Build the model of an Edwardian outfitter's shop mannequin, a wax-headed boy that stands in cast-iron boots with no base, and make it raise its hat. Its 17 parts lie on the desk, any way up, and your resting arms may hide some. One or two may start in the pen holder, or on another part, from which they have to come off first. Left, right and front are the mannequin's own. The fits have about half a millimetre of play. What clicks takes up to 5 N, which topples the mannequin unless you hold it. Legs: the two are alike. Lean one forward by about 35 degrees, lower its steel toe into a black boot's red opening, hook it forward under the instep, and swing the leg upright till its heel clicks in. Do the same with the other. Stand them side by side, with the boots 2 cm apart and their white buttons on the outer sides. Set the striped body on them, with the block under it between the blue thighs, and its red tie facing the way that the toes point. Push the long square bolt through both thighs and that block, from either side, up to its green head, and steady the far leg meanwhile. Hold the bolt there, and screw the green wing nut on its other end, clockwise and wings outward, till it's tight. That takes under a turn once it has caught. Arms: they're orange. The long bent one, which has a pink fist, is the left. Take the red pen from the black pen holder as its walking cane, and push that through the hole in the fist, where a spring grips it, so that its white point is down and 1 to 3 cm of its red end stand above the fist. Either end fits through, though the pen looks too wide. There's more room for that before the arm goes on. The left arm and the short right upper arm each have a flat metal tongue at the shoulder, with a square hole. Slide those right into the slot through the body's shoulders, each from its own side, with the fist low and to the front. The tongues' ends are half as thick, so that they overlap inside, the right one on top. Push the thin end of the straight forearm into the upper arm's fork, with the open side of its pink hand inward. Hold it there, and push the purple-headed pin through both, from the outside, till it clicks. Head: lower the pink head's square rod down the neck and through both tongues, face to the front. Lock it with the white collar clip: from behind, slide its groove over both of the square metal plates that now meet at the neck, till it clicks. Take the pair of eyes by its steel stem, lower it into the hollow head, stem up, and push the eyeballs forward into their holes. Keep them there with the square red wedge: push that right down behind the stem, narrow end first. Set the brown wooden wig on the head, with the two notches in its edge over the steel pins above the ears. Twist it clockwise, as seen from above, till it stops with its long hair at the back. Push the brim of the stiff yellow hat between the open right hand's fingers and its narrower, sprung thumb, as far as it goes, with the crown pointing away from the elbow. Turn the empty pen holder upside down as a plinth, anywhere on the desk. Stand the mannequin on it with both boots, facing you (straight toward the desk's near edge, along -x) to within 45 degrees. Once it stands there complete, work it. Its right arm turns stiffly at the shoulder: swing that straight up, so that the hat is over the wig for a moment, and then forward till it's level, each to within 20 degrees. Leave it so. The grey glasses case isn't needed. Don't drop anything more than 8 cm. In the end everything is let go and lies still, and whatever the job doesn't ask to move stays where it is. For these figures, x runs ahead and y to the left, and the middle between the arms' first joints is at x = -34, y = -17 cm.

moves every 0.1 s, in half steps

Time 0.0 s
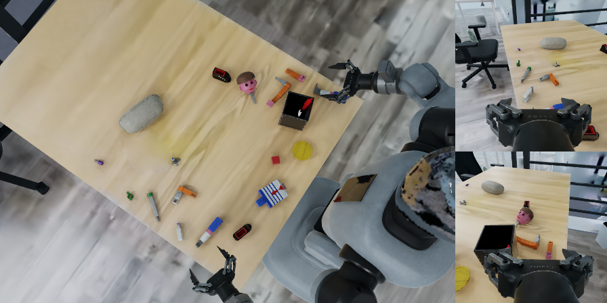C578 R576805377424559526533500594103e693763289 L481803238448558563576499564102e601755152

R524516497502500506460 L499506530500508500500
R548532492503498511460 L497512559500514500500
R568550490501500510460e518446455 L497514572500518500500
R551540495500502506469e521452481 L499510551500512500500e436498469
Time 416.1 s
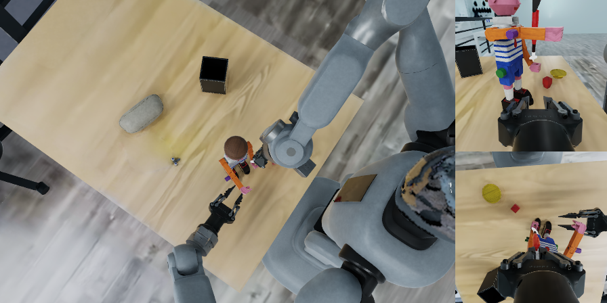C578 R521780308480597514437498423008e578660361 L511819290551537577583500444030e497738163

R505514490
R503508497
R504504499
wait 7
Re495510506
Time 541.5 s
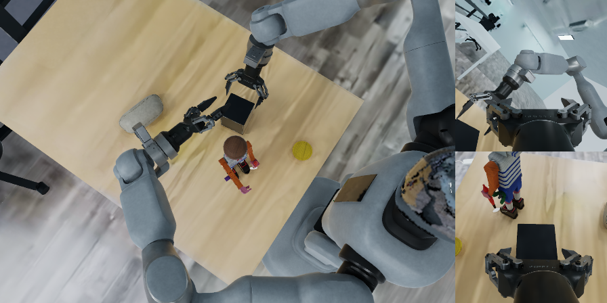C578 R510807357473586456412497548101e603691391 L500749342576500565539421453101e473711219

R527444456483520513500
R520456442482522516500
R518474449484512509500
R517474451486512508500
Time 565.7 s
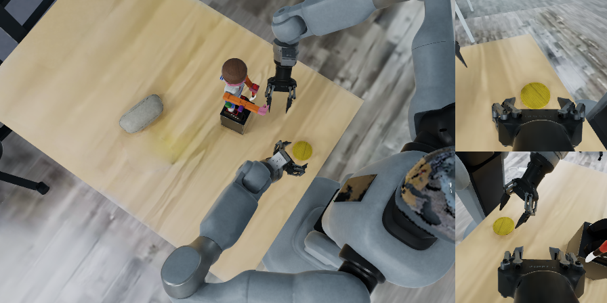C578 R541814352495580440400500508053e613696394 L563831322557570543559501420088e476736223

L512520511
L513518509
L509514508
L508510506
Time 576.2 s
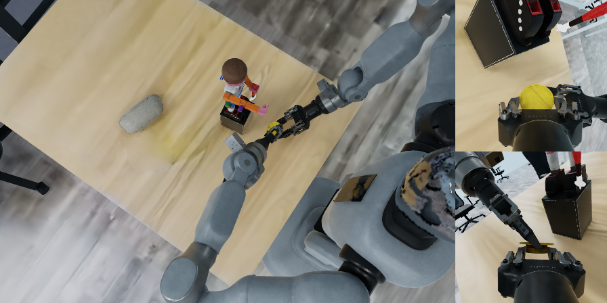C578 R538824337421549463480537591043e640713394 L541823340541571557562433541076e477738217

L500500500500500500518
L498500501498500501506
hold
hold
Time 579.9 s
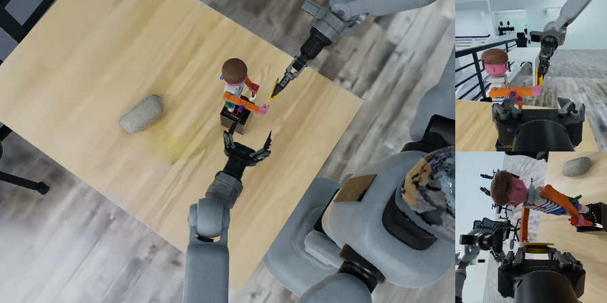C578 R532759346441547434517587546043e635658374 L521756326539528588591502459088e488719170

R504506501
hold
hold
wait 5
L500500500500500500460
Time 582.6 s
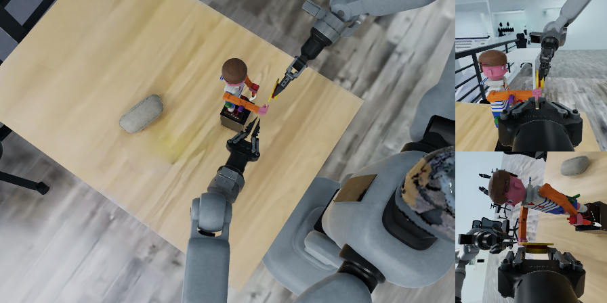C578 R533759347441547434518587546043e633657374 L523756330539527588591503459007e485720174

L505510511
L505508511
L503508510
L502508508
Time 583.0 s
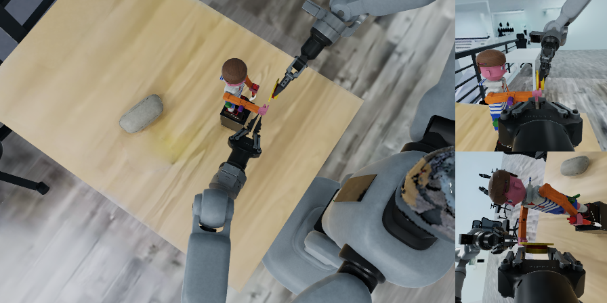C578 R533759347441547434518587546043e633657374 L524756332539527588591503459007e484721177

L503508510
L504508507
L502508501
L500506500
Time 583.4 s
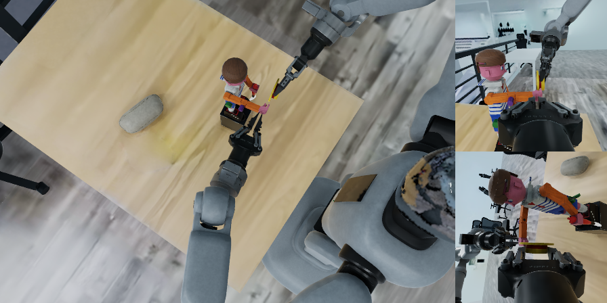C578 R533759347441547434518587546043e633657374 L524757334539527588591503459007e483721178

L500506500
L499506498
L499506498
L499506498
L499506498
L499506498
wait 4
R496502495
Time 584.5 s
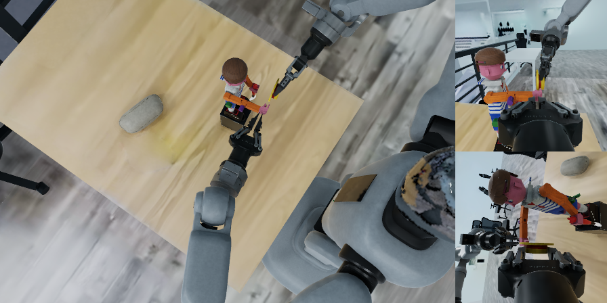C578 R533759346441547435518587546043e633657374 L525757334539527588591503459007e483721178

R495504491501498502490
R497504489e470486492
R495504489501498504490e467482487
R497510490
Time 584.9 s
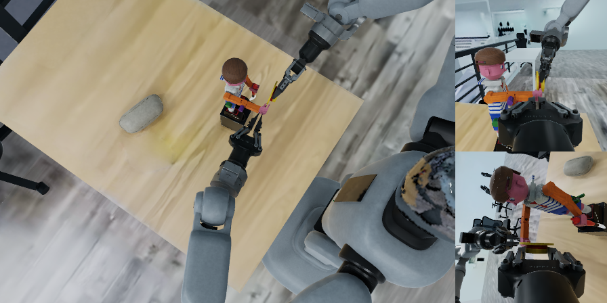C578 R532760344441546434515587547043e629655373 L524757333539527588591503459007e483721178

R500508492
R498502494
Re493494496
hold
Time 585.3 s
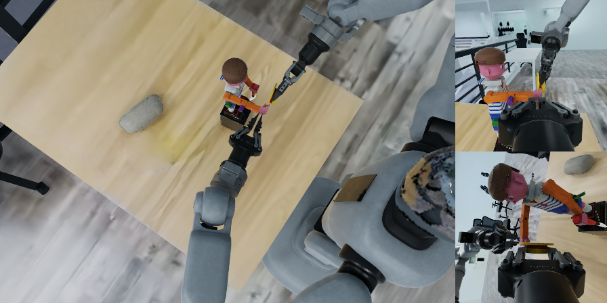C578 R532761344441546434515587547043e627655373 L524757333539527588591503459007e483721178

hold
hold
hold
R499500496501502502490
R496502493
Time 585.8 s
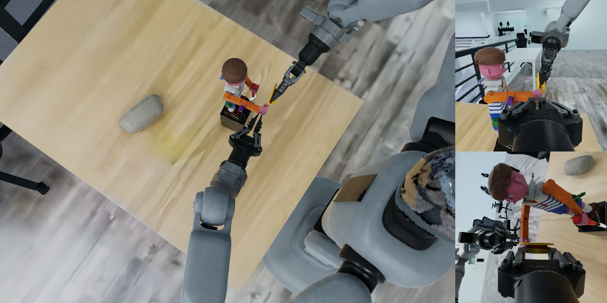C578 R531761343440546435515587547043e627655372 L524758333539528588591503459007e483721178

R497500489
R494498487
R497498489e486492494
R497496490e488494493
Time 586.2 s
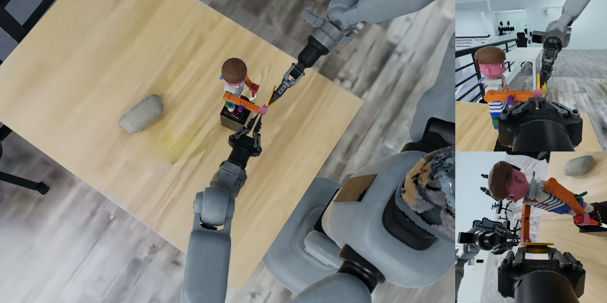C578 R531761342440546435515587548043e626654372 L524758333539528588591503459007e483721178

R501498496
hold
hold
R498500494
R495500491
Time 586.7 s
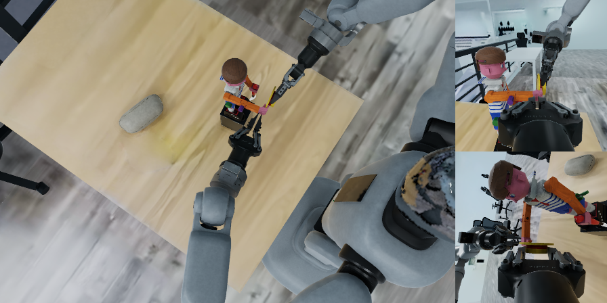C578 R531761341440546435515587547043e625654372 L524758333539528588591503459007e483721178

R495500489
R495498489
R497498490
R497498490
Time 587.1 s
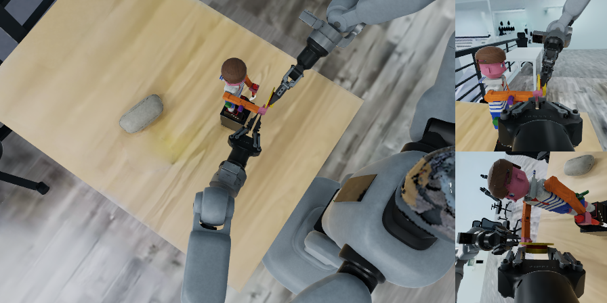C578 R530761341440547435516587548043e625654371 L524758333538528588591503459007e483721178

R499498490
R499496490 L504498501
R500496492 L504498501
R500496492 L504498501
R499496490 L504498501
R499496490 L504498501
R500496492 L504498501
R500496492 L504498501
R499496490 L504498501
R499496490 L504498501
R500496492 L504498501
R498500494501498504490 L504498501
R498502499504500505490 L504498501
R499500496499500498490 L504498501
R502498493495500491490 L504496501
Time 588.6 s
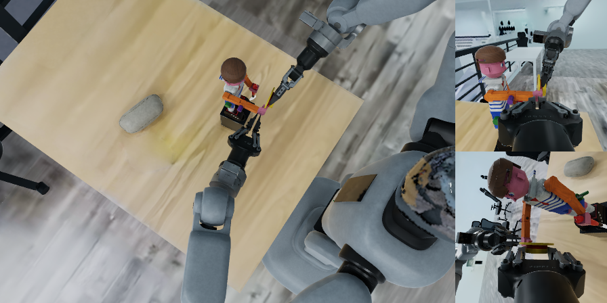C578 R530762341439547436516586548043e625654372 L524758333538528588591503460007e483721178

R500496494499498498490 L504496501
R496496495505498509490 L504496499
R496496495499498502490 L504496499
R498498492493500492490 L504496501
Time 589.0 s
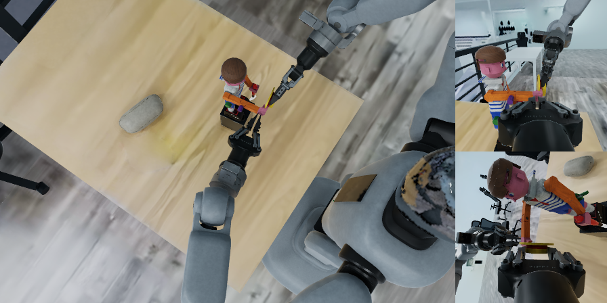C578 R530762341440547436517586548043e625654371 L524758333538528588591503460007e483721178

R498498492499500498490 L504496501
R498498492505498511490 L504496499
R499496490499498504490 L506496500
R501494489493500492490 L506496500
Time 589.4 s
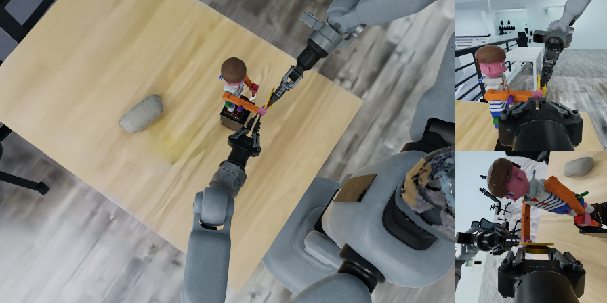C578 R530762341439547436517586548043e625654372 L523758333538528588591503460006e483721178

R497494490498498499490 L504496501
R495494491503498510490 L504496501
R495494489500498506490 L504496501
R498494488497498497490 L506496500
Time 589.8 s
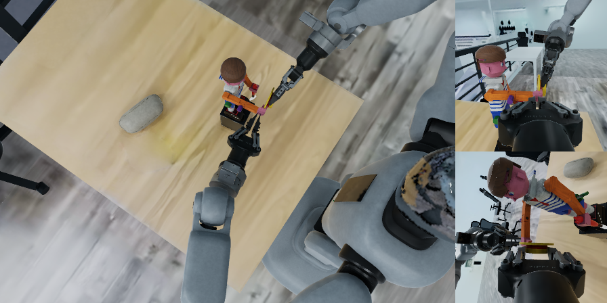C578 R529762341439547437516586549043e625654371 L523758333538528588592503460006e483721178

R498494488 L506494500
R497494489 L506494500
R497494489 L506496500
R498494488 L506496500
R498494488 L506496500
R497494489 L506494500
R497494489 L506494500
R498494488 L506496500
R498494488 L506496500
R497494489 L506494500
R497494489 L506494500
R498494488 L506496500
R498494488 L506496500
R498498494501498504490 L506494500
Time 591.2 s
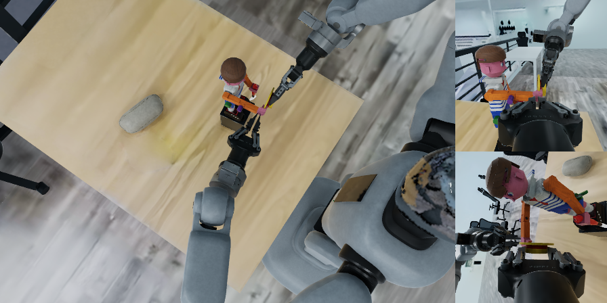C578 R529762341439548437517586549043e624653371 L523758333538528588592503460006e483721178

R499502498504500505490 L506494500
L506494500
R501498496497500497490 L506494500
R500496494493498490490 L506494500
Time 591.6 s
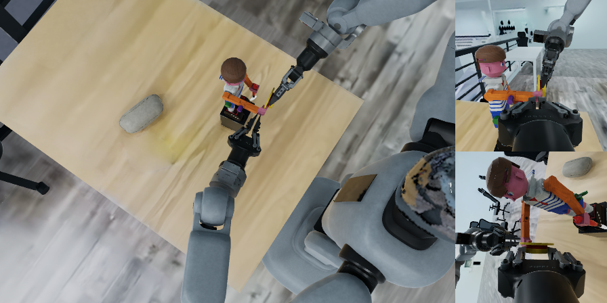C578 R530762341439548437517586548043e624653371 L524758333538528588591503460006e483721178

R498496494499498498490 L504496501
R494498495505500509490 L502496501
R496498493501500502490 L504496501
R498496492493498492490 L506496500
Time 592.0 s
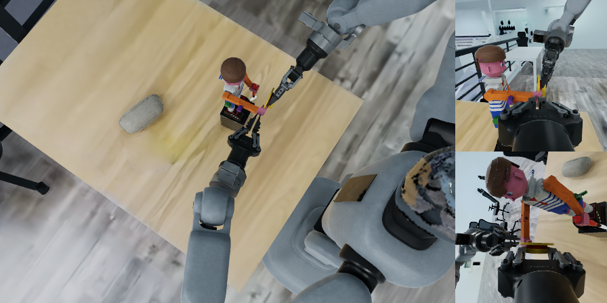C578 R529762341440548437518586548043e624653371 L523758333538528588591503460006e483721178

R498498492498498501490 L504496501
R498498492505500511490 L504496501
R499496490501500502490 L506496500
R500494487493498492490 L506496500
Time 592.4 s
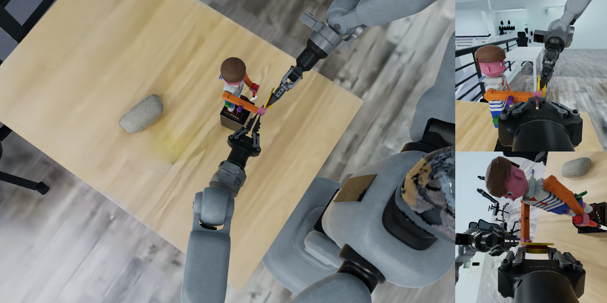C578 R529763341439549437518585549043e624653371 L523758333538528588591503460006e483721178

R497494490498498499490 L506496500
R493496490503498510490 L504496501
R497496489499498502490 L506496500
R498496486493498492490 L508496500
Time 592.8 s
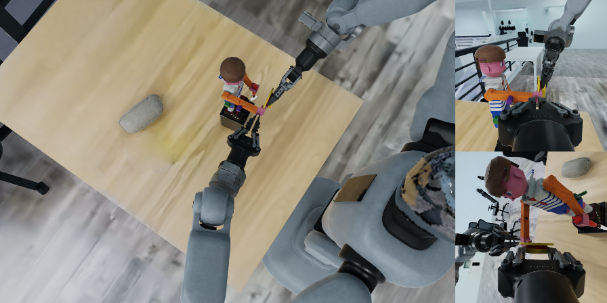C578 R529763341439549437518585549043e624653371 L523759334538528588592503460006e483721178

R498494486497498497490 L508496500
R496494487502498506490e510504505 L506494500
R498494486 L508494500
R498494486 L508494500
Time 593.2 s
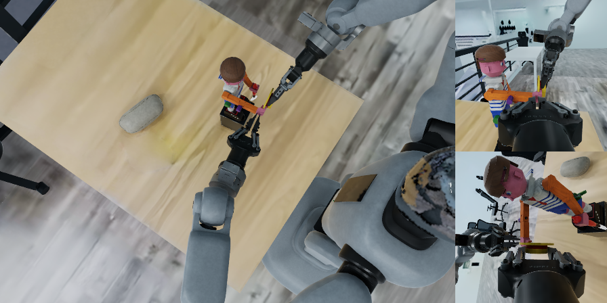C578 R529763341439549438518585549043e624653371 L523759333538528588592503460006e483721178

R498494486 L508494500
R498492486 L508494500
R498492486 L508494500
R498494486 L508494500
R498494486 L508494500
R498492486 L508494500
R498492486 L508494500
R498494486 L508494500
R498494486 L508494500
R498492486 L508494500
R498492486 L508494500
R500496492 L504498501
R499498496500498500490 L502500499500500500500
R498500501 L498502501
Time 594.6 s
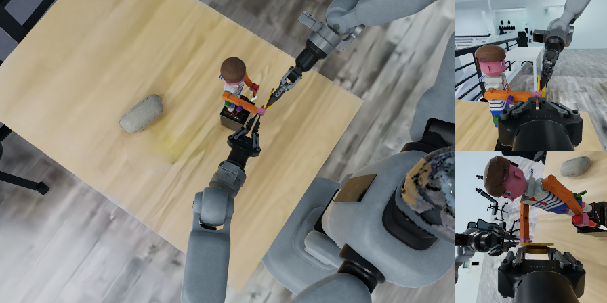C578 R529763341439549438518585549043e624653371 L523759333538528588591503460006e483721178

hold
hold
hold
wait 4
R499498498500502500521
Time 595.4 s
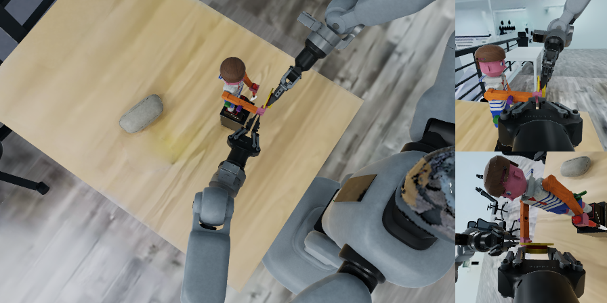C578 R529763341439549438518585550044e624653371 L523759334538528588592503460006e483721178

R499498498500502500521
R501498498500500500518
R501500504500500500506 L498502499
R501502504
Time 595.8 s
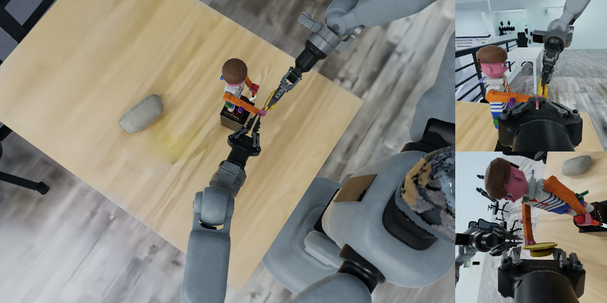C578 R529763340439549437518585549062e624653371 L523758334538528588591503460006e483721178

R501502504
R500502506
R511494516 L490496482
R523486527 L481490466
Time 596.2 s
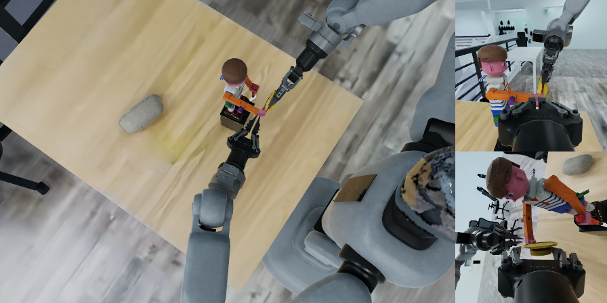C578 R530762341440549436517585549063e626653371 L522758331538528588591502459006e484721176

R531476547503500503500 L475490472506500513500
R536470558506500505500 L477492486513504523500
R525478549505502503500 L488494493512504517500
R508488535510494514500 L483498499514504519500
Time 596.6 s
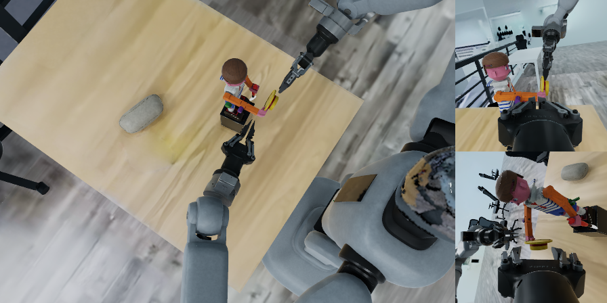C578 R536757349440548437513584552063e632652369 L519757328537526589589518458006e487720172

R502494529517484522500e503512511 L478500503519506528500
R495496531519482528500e501520518 L474504504519504530500
R492502528518482526500 L473504506519504530500
R487502527518484526500 L475504506518506532500e502518499
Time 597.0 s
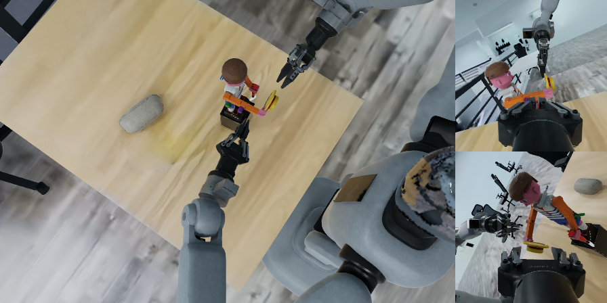C578 R535756353440545434489577563063e633656373 L515757329536522591580543458006e487721171

R487502527519484528500 L473504506518506532500e501520502
R487502527519482528500 L476498509521506529500
R487504527518482526500 L474500510521506529500
R485504527518482526500e506536527 L475504508520506532500
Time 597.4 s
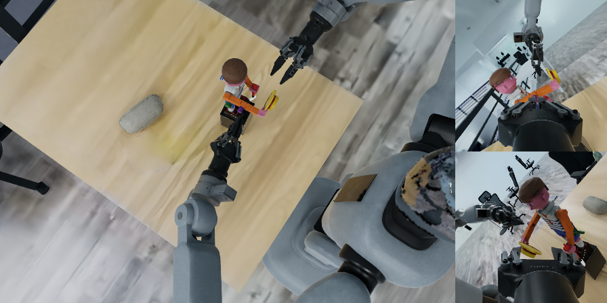C578 R533756357441543432466563569063e633662378 L510757330536516592565566463006e487724172

R485504527518482526500e508538527 L475504506520504532500
R485502527519484528500 L475502508519506530500
R485502525519482528500 L477502507519506530500
R487504525518482526500 L473502508520506532500
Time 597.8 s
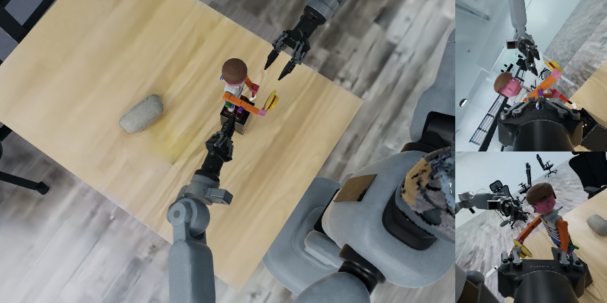C578 R530757361443540429445545570063e633669382 L506757332537511592545585472006e486725174

R485504527518482526500 L475502506519506530500e500524508
R487504527518482526500e498534520 L473502508519506530500e500528508
R487506527519482528500e499536519 L473502506520504532500
R485502527519484528500 L473500506520504532500
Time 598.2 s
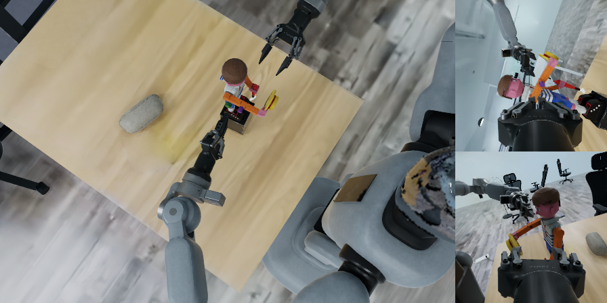C578 R527757365445539426428523565063e631675386 L501758333539506592523596484006e486730176

R487504525518484526500 L475502508519506530500
R487504525518482526500 L475502508519506530500
R489506524518482524500 L475502506517506528500
R491504519513490515500e502528512 L480502504512504517500
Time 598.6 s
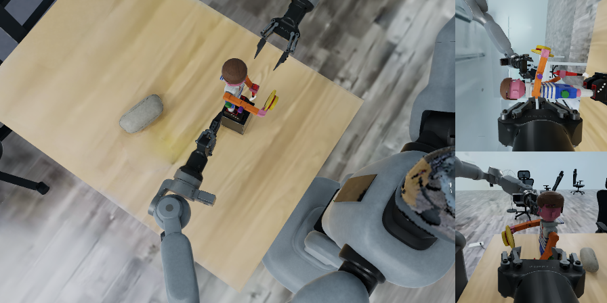C578 R525757369448539424418502557063e628678388 L497758334542503591502600496006e485732178

R495504510506498505500e516524510 L490502509507502508500
R497500505 L498504513504502507500
R499502504 L498500515505502509500
R501502504 L496500514505500509500
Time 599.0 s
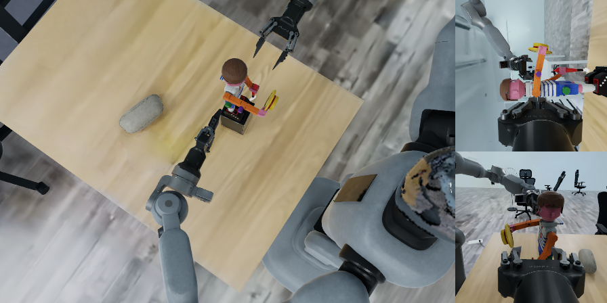C578 R524757369448539424417500556063e629681389 L497758336544502590495600500006e484734181

R501502504 L496502514504500507500
R501502504e512514505 L499502511504500507500
R502504506e512514505 L498500507
R499502504 Le495492506
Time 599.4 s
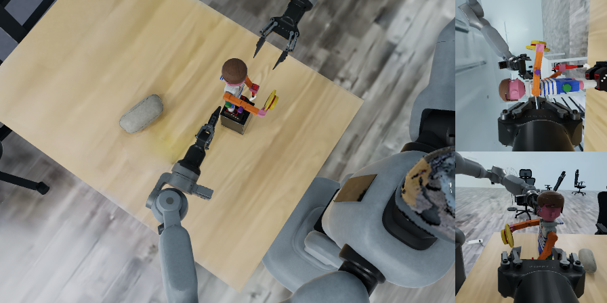C578 R524757369448539424417500556063e631683390 L496758338543502590492600502006e483734182

R499502504
R499502504
R501502504
R501502504
R501504504
R501504504
R501502504
R501502504
R501504504
R499502504
R499502504
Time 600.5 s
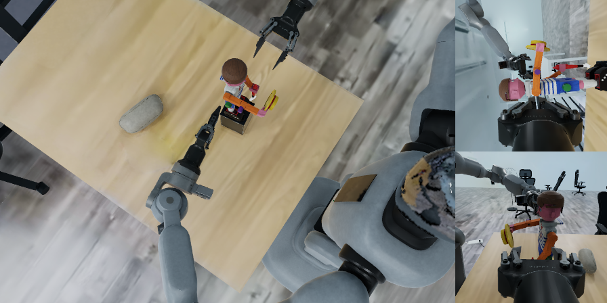C578 R524757369448539424417500556063e631683390 L496758338543502590492600502006e483734183

R501502504 L508502514504500501534
R501502504 L516502525507500502534
R501504504 L521506523507500502524
R501504504 L516504518504500501507
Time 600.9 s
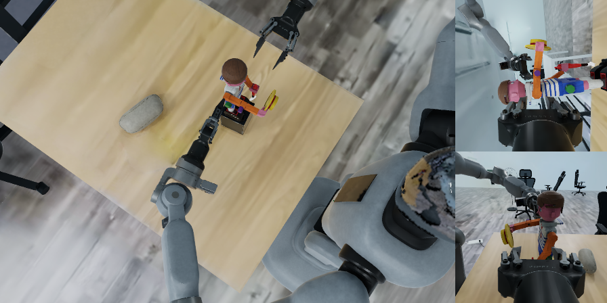C578 R524757369448539424417500556063e631683390 L499758342543498590490599507039e482735186

R501502504 L509504510
R501502504 L505502509
R501502504 L503502510
R501504504 L508500512
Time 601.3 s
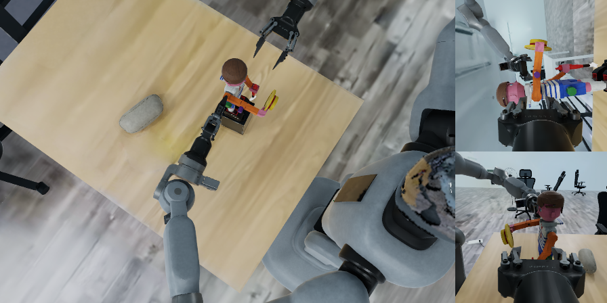C578 R524757369448539424417500556063e631683390 L500758345543498590490599507039e482736188

R501504504 L505500511
L505500511
L505500511e493492511
L504500507e494488508
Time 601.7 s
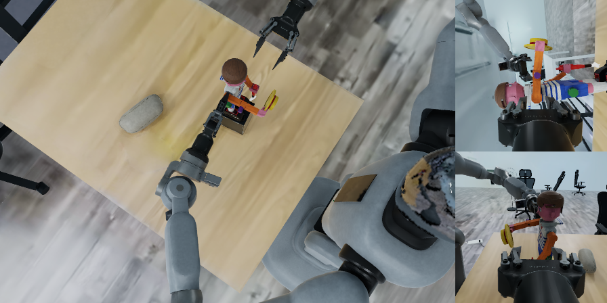C578 R524757369448539424417500556063e631683390 L501758347543498590490599507039e481736190

hold
hold
hold
hold
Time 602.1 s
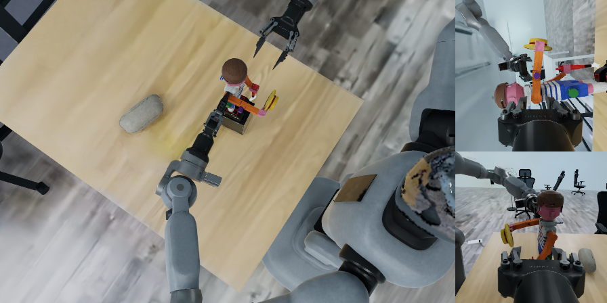C578 R524758369448539424418500557063e631683390 L502759347543498590490599507039e481735190

L500500500500500500461
L500500500500500500461
L500500500500500500473
L500500500501500502480
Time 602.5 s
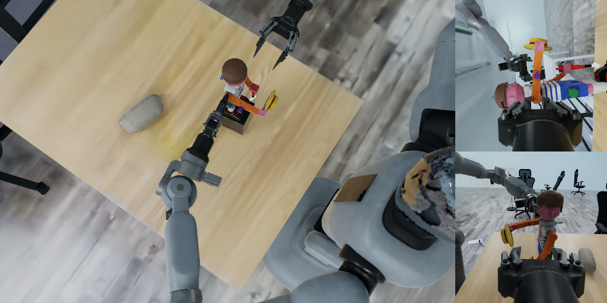C578 R524758369448539424418500557063e631683390 L502759347543498590490599507021e481735190

L500500500501500502480
L500500500500500500480
hold
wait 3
L500500500493500485490
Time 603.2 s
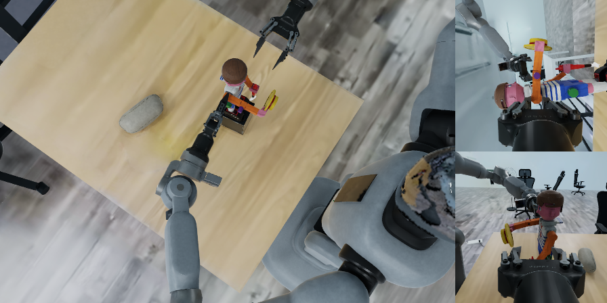C578 R524758369448539424418500557063e631683390 L501759347543498590492600506021e481735190

L500500500486500469490
L502500499485500465490
L502500499483500465490
L502500499483502465490
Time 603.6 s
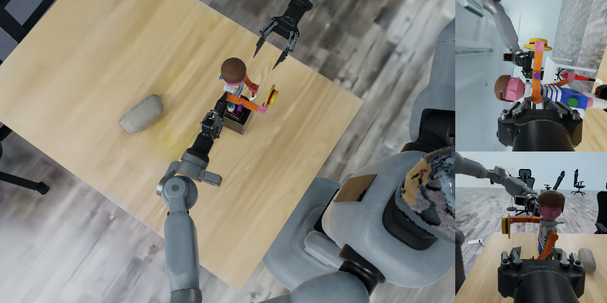C578 R524758369448539424418500557063e631683390 L501758347542497591518598494021e480735190

L502500499486502467490
L502500499486500467490
L502500499483500465490
L504500499483502465490
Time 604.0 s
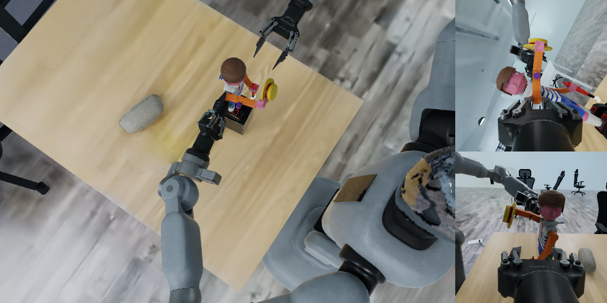C578 R524758369448539424418500557063e631683390 L501758347541497591543589483021e480734191

L501500498483502465490e503510497
L501500498483500465490e505514496
L500498500485500465490
L502500499485500465490
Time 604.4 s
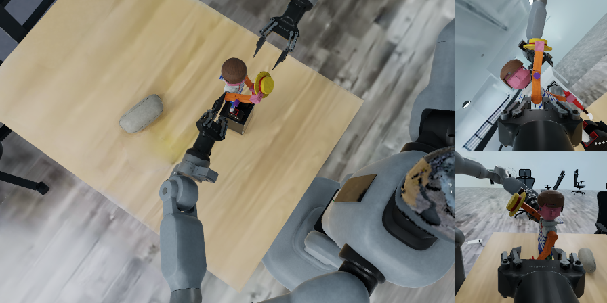C578 R524758369448539424418500557063e631683390 L502758347541497591565571473021e480735190

L500500500485500465490
L500500500483500465490
L502500499483500465490e507516496
L502500499483500465490e507522494
